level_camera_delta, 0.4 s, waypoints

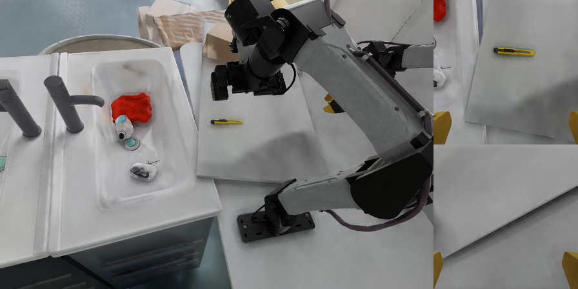R 441 584 622, -64 77 0, 41 34 85, 94. L 103 402 442, -8 90 43, 98 -2 22, 94. Camera 663, 9 81 58, 99 -11 0

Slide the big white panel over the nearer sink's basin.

R503536624539455503500 L499486501504500504500
